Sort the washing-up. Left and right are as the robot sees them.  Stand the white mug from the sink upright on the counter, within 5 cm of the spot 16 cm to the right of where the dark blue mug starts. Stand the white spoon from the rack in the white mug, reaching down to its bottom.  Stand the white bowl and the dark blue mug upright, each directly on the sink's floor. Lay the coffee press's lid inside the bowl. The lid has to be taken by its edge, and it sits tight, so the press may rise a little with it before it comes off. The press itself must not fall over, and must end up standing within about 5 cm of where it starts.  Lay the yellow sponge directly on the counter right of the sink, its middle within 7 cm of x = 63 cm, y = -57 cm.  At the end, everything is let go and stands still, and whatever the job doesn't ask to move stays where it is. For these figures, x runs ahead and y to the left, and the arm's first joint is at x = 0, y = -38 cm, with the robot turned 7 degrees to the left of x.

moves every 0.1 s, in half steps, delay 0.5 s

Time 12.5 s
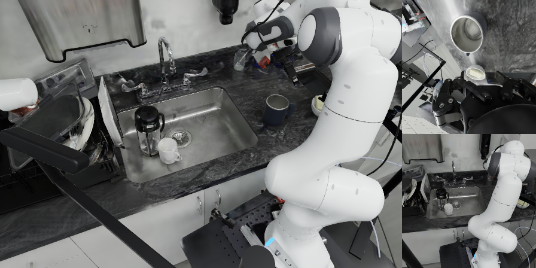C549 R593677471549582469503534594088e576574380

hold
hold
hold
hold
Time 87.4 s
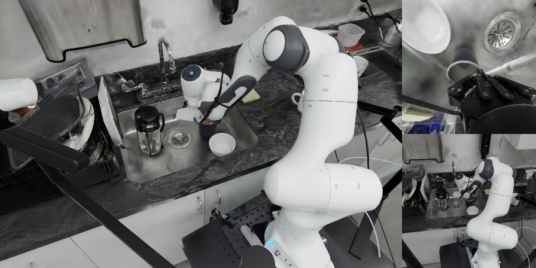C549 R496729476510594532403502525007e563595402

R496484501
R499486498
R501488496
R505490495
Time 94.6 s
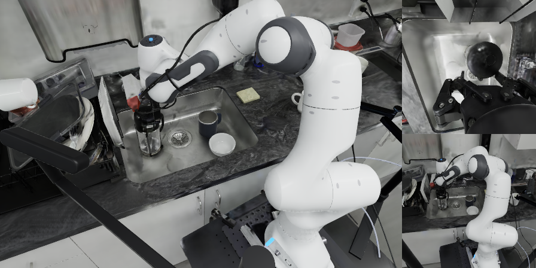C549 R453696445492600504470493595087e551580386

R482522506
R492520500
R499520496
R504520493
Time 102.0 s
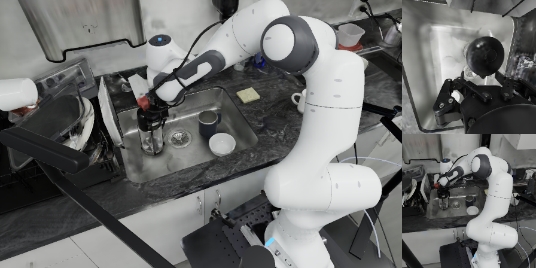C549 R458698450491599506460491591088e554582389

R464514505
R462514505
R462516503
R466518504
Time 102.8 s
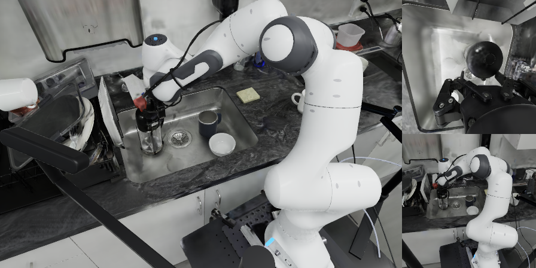C549 R454697448491599506458491590088e553582388

R478520507
R480520507
R484520504
R491520502
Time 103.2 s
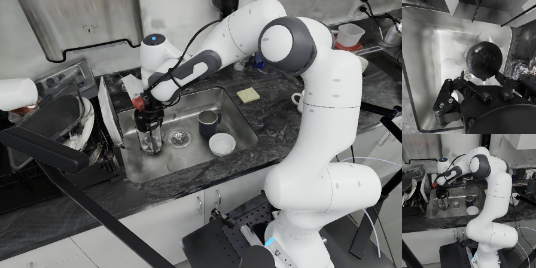C549 R453696448490599506458491590088e553582389

R499518498
R500512500
R503502503
R506502501
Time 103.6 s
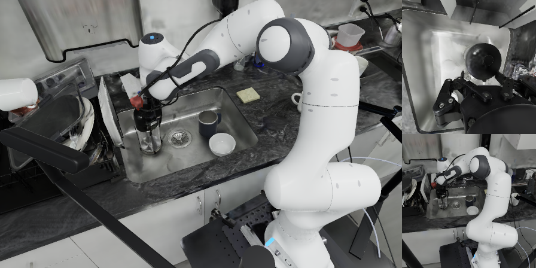C549 R451697449490599504459492591088e552584390

R506502501
R506502501
R504500499
R504500499
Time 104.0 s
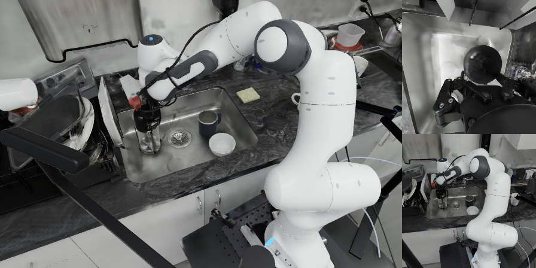C549 R450699449490599502459493591088e551586392

hold
hold
R510500501
R515498504
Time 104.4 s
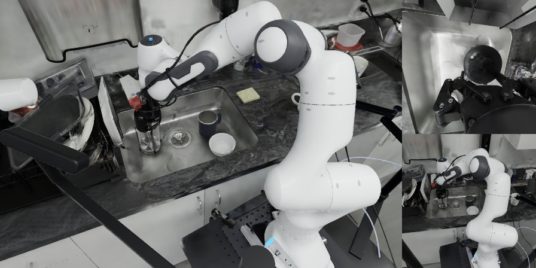C549 R450699449490599503459493591088e551586392

R519498505
R525496508
R523492506
R520488503
R513488499
R509486498
R503488495
R500488494
R496488493
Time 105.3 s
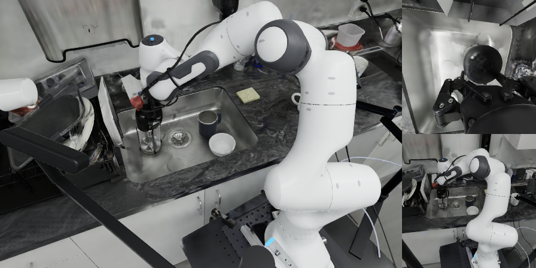C549 R451699450491600503460493591088e552586392

R492488490
R494488492
R498490493
R501490496
R500490498
R500490498
R500490498
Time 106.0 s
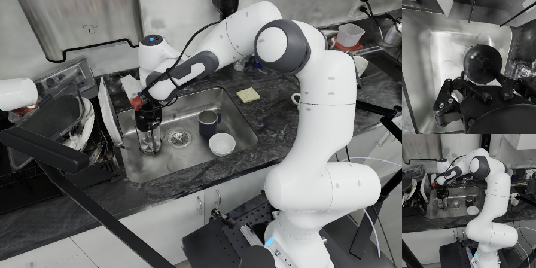C549 R450699449491599503459493591088e551586392

R500490498
R500490498
R500490498
R502490499
R502490499
R504492501
R506492501
R506492501
R506494501
R504496499
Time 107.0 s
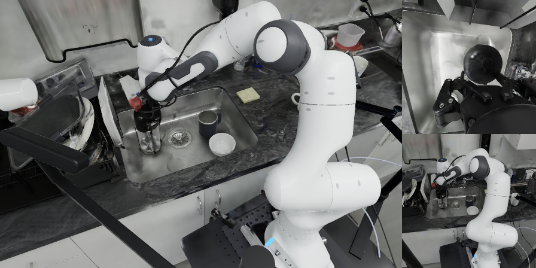C549 R450699449490599503459493591088e551586392

R503498497
R503502497
R503502497
R501502496
R500502498
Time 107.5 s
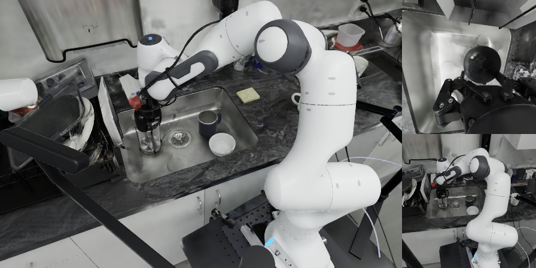C549 R450698449490599504459492591088e551585392

hold
hold
hold
hold
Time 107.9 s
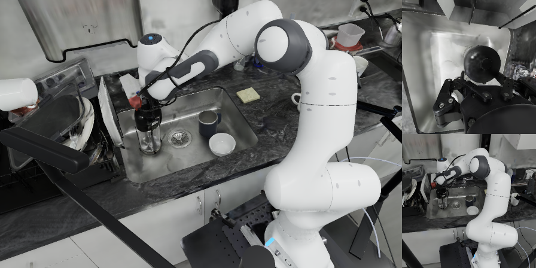C549 R450698449490599504459493591088e552585391

R500502498500498500489
R500502498500498500489
R500504498500498500490
R500504498500498500491
R500504498500498500491
R500504498500498500491
hold
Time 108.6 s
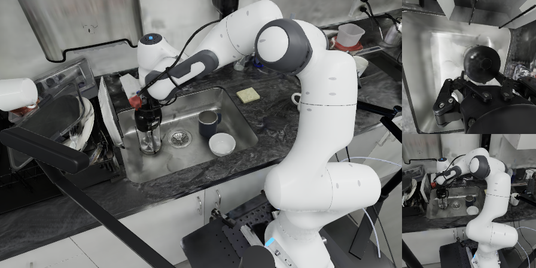C549 R450698449490599504459493591086e552585391

hold
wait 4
R500498500
R500492500
R500488500
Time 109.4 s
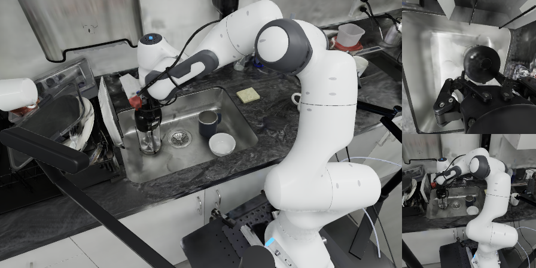C549 R450697449490599504458493591086e552585391

R500484500
R500484500
R500482502
R499482504
R499482504
R499482506
R499480506
R499480506
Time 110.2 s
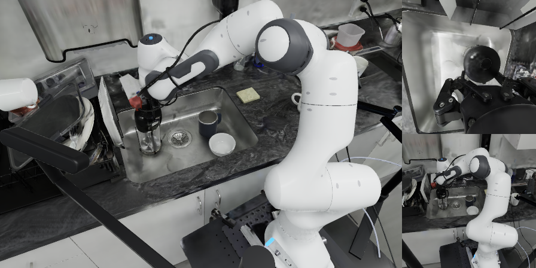C549 R450697449490599503458493590085e552585391

R498478510
R497478512
R497480514
R497484512
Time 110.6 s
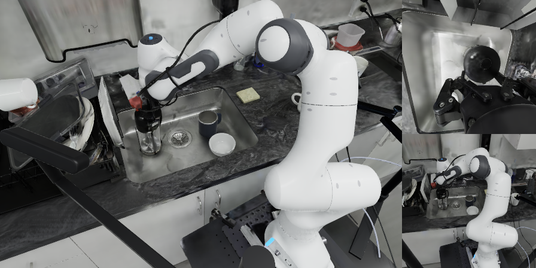C549 R451698448491600503458493590085e552585391

R495486511
R495486511
R495486511
R496488509
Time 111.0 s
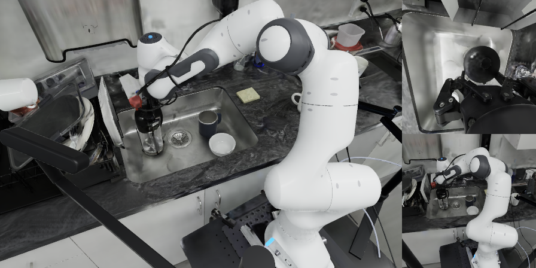C549 R451696448491600502458494591085e552584390

R496490509
R496494507
R495498505
R495500503
R495500503
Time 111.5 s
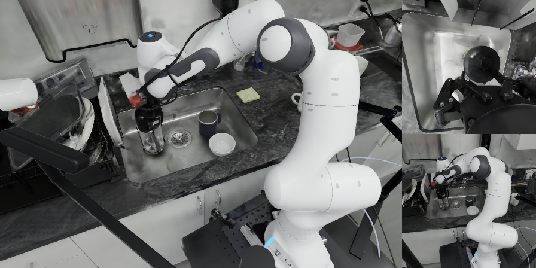C549 R451695448491600503458493591085e552584390

R495500503
R495500503
R495502503
R496502501
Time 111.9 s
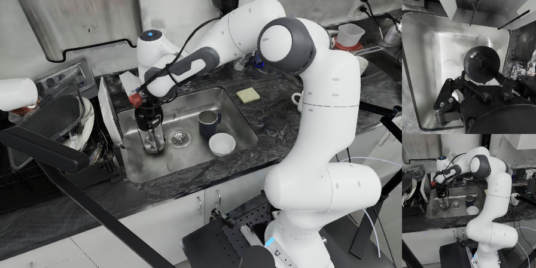C549 R451694449491600504458493591085e552583390

R496500499
R496498499
hold
hold
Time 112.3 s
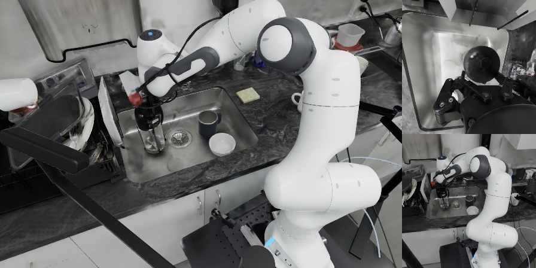C549 R451694449491599504458493591085e552583390

hold
hold
hold
hold
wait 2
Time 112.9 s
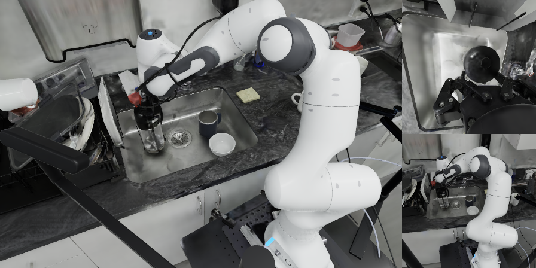C549 R450694449490599504458492591085e552583390

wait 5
R500500500500500498490
R500498500501500494490
R500498502502500492490
R498498501502500492490
R495498503503502495490
R497500505
R500504506
R502504507
R502504507
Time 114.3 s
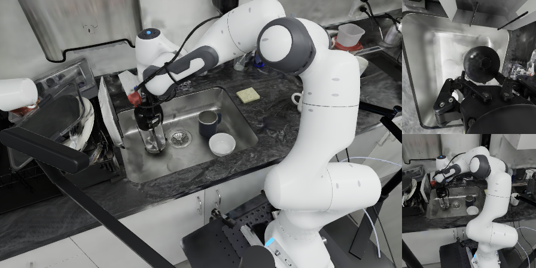C549 R451693448493600503458494590085e552583389

R500504506
R499502504
hold
hold
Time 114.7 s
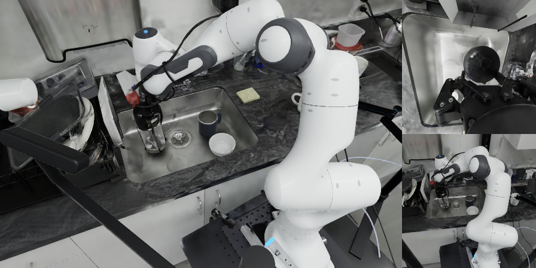C549 R450693448493600503457494590085e551583389

hold
hold
hold
hold
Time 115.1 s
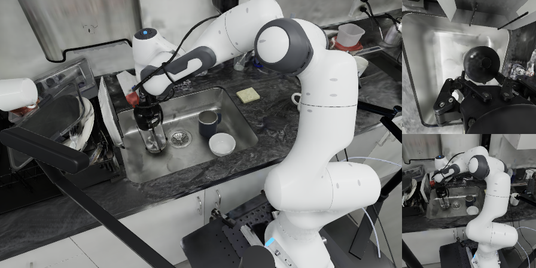C549 R450693449494600504459494591085e551583389

hold
R500498500
R500498500500500498490
R500496500501500494490
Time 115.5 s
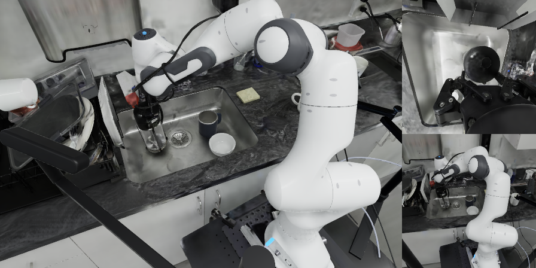C549 R450693449495600505459493591085e550583389

R500494500502500492490
R500494500502500492490
R498496500501500494490
hold
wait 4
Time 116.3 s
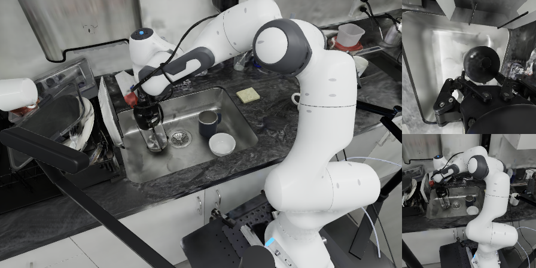C549 R450692449497600506458493591085e549583389

hold
hold
hold
R506506493
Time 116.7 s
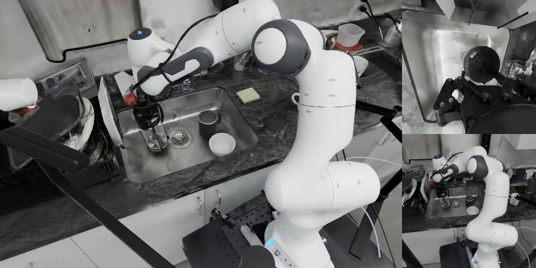C549 R450692449498600506458494591085e549583389

R508510492
R506508493
R506508493
R504508493
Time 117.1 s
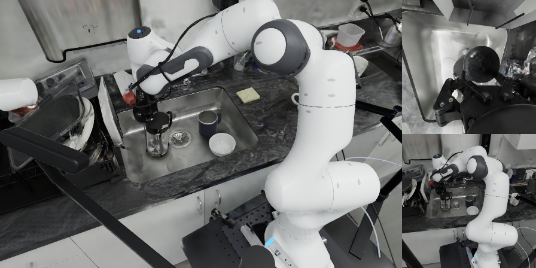C549 R449691450498600507458493591085e549583389

R503508495
R503506497
hold
hold
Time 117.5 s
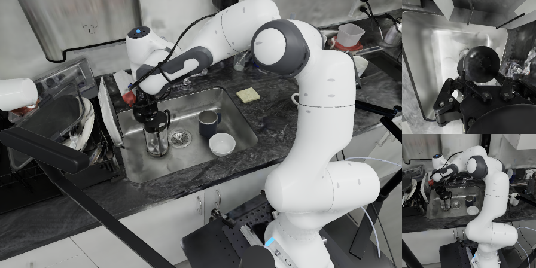C549 R450691450499600507458493591085e548583389

hold
hold
R505482495497500512490
R511464490493500521490
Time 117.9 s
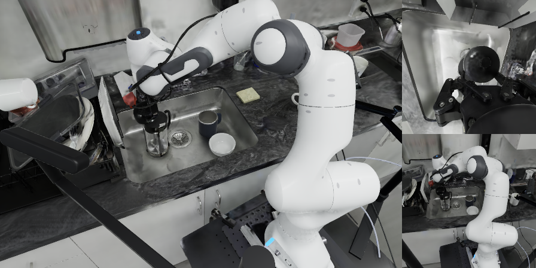C549 R450692449499600506458494591085e549583389

R539446477490498514490
R569432466491494504490
R609434456489490493490
R642442448488488484490
R672468451487486480490
R688490460487486480490
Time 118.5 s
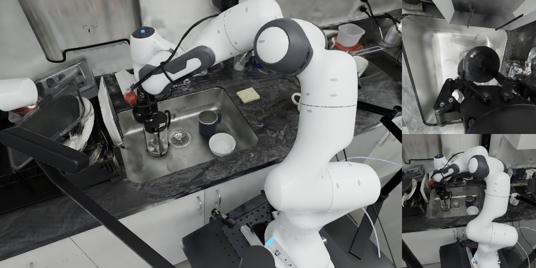C549 R450690449492600503461494592085e552581387

R691520471489488485490
R687540478493490488490
R677562488498492493490
R663574494504494501490
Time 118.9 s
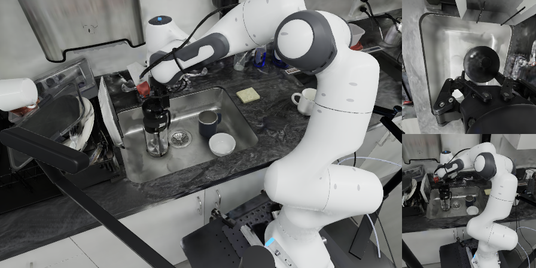C549 R464684445494600497458500591085e560575382

R646588503511498507490
R636598508514500510490
R619602512516500510490
R601602516518500511490
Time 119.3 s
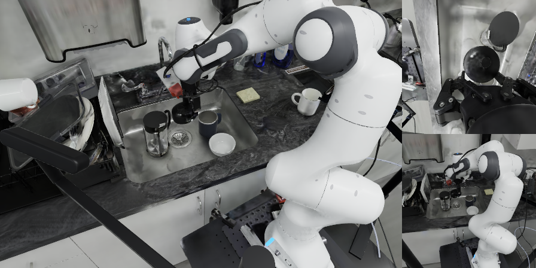C549 R496689442502599490456510589085e568568372

R566594515515498512490
R536592513511498513490
R506578510505498512490
R489566510503498511490
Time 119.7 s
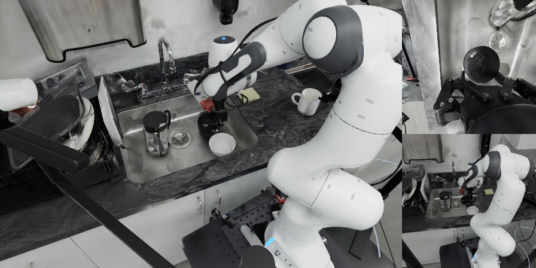C549 R519705443497600495459504591085e573567370

R479542509500498506490
R481522511
R482508514
R483500518
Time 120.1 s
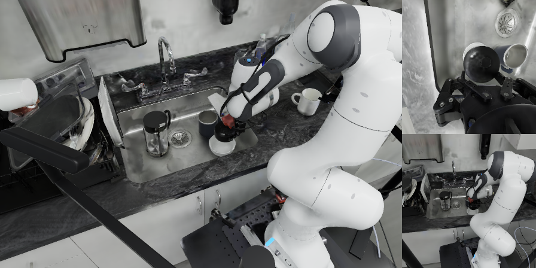C549 R531717444494600503459495591085e578570374

R485500519
R487500517
R490502514
R494504509
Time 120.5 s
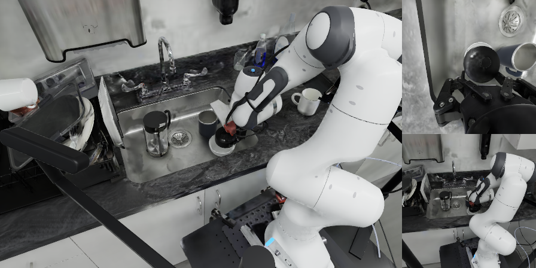C549 R531724443491600502460494591085e580574380

R497506503
R500506500
R500504498
hold
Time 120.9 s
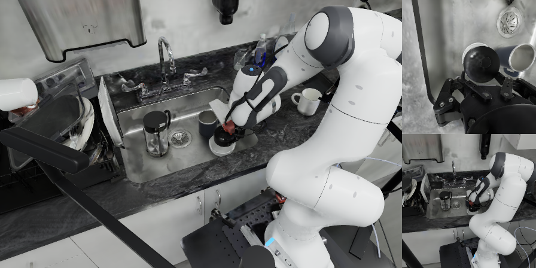C549 R530723445491599504459493591085e579574380

hold
hold
hold
hold
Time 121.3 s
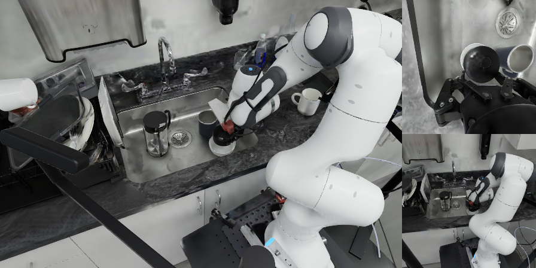C549 R529724446490599503459493591085e579575381

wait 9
R500514500
R500532500
R498548500
R495558503
R489558503499500506490
R488556505498500508490
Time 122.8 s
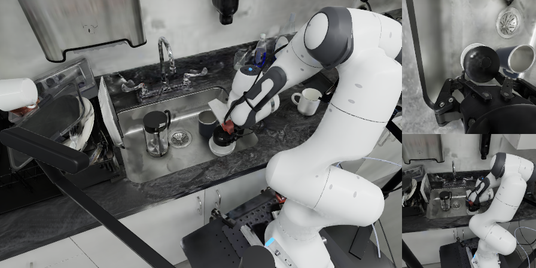C549 R529724446490599503459493591085e579575382

R490552508498502508490
R492548508500502508490
R492538506500502506490
R493530504
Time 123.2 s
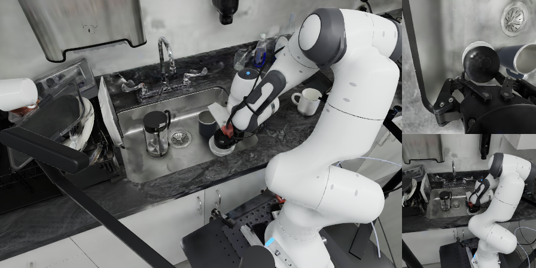C549 R530728445493600503458494591085e578577384

R491524502
R494520500
R494520500
R496520499
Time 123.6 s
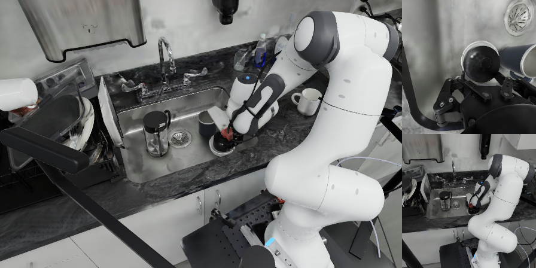C549 R530733445492600503458494591085e577580388

R496518499
R496514499
R496508499
hold
